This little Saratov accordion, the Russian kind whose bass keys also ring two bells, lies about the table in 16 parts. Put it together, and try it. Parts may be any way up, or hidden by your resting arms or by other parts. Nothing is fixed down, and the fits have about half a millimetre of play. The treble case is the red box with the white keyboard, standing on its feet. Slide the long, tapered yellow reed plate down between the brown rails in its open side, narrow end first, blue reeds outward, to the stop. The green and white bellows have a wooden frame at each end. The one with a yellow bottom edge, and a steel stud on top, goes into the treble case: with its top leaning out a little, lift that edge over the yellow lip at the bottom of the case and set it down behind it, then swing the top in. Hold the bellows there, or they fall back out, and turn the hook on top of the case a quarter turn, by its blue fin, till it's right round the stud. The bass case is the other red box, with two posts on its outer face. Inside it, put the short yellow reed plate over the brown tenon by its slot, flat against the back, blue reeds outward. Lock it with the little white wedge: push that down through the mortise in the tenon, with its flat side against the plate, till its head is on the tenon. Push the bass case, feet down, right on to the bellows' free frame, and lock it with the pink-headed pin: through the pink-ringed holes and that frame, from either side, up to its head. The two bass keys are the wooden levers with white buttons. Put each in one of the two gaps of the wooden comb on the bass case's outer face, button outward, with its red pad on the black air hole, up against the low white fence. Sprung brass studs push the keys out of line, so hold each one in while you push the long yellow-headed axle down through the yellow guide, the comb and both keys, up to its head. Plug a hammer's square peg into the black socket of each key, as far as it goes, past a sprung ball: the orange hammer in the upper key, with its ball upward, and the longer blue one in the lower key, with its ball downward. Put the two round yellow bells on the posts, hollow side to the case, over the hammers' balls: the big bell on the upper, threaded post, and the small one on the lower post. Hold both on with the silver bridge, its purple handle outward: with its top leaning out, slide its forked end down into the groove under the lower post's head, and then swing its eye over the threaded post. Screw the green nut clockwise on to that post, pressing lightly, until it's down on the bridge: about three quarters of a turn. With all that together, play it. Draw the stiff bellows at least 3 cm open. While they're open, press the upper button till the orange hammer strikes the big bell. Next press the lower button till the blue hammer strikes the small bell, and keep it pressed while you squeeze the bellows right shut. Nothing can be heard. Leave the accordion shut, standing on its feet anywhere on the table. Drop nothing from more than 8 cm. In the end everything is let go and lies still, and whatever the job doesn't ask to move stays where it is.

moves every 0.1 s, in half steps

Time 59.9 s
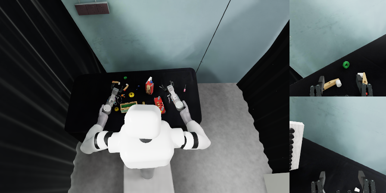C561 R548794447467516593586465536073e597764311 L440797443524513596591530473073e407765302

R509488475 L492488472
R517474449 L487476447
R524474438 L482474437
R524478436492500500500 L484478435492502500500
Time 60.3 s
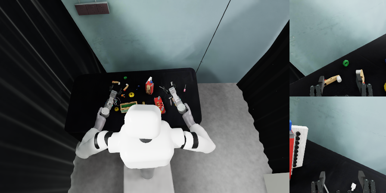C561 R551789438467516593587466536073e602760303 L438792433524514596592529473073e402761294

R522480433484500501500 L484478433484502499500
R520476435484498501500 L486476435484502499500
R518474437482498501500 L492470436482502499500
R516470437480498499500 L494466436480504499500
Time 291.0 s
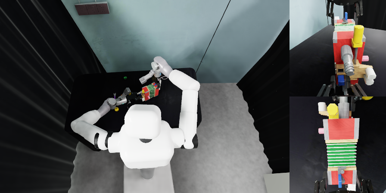C561 R524782432500600500452500587060e563688368 L490802420584527546548501412023e396744331

L500500498500500500491
L500498500500500500494
hold
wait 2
L473492488502502502500
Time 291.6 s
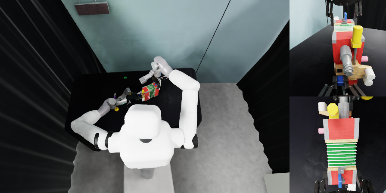C561 R524782432500600500452500588060e563688368 L491802420585527546548501412016e395744331

L448484473502504506500
L449488477502502506500
L471492488507510516510
L485494491512518525510
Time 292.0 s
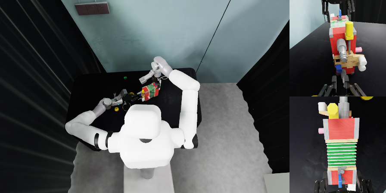C561 R524782432500600500452500587060e563688368 L482800415584533542542508409022e389739327

L486490497514520529507
L484494497514520529500
L482494499514520529500
L482494499514520529500
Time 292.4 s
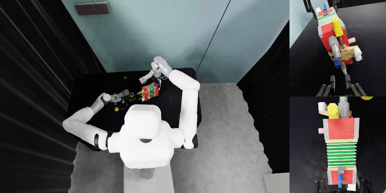C561 R524782432500600500452500587060e563688368 L478799414581548533524525406026e388733329

L480492501514520529500
Re508508502 L480494499514520529500
Re508508502 L480494501514520529500
R502504498 L480496501514520529500
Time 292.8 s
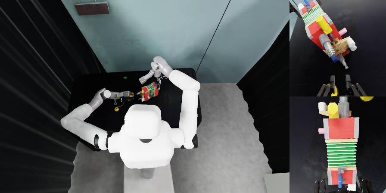C561 R523782432499600500451500587060e564688369 L474799414574562527503537407026e387728331

R504502500 L478496503514520529500
R504502500 L478496501514520529500
R504502500 L480496503514520527500
L480496503514520527500
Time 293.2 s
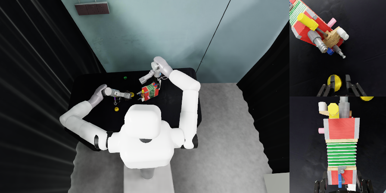C561 R523782432499600500451500587060e564689369 L469799414563574524481544412026e386724333

L480498503514520529500
L482498503514520529500
L484498503514520529500
L484498503512520529500
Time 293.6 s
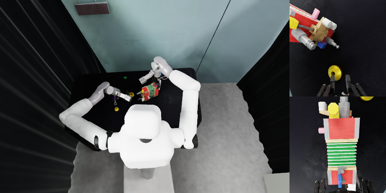C561 R523782432499600500451500587060e564689369 L464799415548584524459546421026e387721336

L486498503512520529500
L484500505514520529500e507496512
L486502503514522529500e507498510
L488502503512522527500
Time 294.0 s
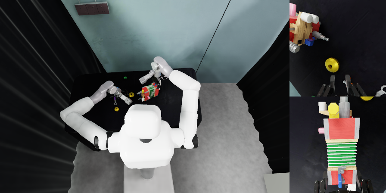C561 R523782432499600500451500587060e564689369 L459799416532591527438542433026e388719338

L490502505512522527500
L488504505514520529500
L490504503514520529500
L490506503512522529500
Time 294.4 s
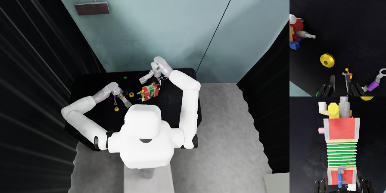C561 R523782432499600500451500587060e564689369 L456800417517593532421532447026e390718341

L490506505512522529500
L492508502512520529500
L496510502512520529500
L496510502512522529500
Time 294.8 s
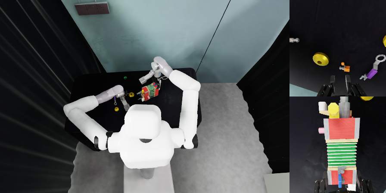C561 R523782432499600500451500587060e564689369 L454802419503592538410520460026e392717344

L498510502512522529500
L498512502512520529500
L502516502509514519500
L502518502505508510500
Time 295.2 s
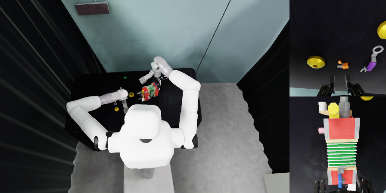C561 R523782432499600500451500587060e564689369 L453804420491588547404504474026e395717348

L502518502500504506500
L500518502500504504500
L500516504502504504500
L498518502502502506500e511494511
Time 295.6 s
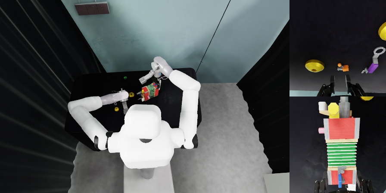C561 R523782432499600500451500587060e564689369 L453807420490587549403502476026e396718349

L500514502e511492513
L500504502
hold
hold
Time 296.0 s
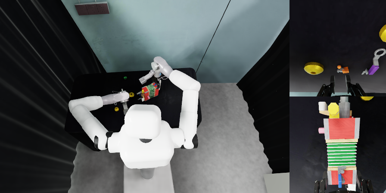C561 R523782432499600500451500587060e564689369 L452808421489586549403500477026e398717350

hold
L500516508
L499528512
L496528508
L496524506
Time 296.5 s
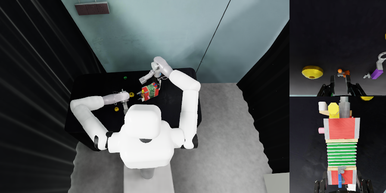C561 R523782432499600500451500587060e564689369 L452812423489586549403501477026e399718351

L498520508
L498518506
L498516506
L498516506
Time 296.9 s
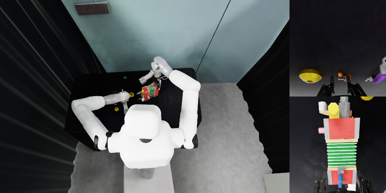C561 R523782432499600500451500587060e564689369 L452815424489586549403501476026e400720352

L498514506
L498512504
L500508500498500502486
L500506498498500502486
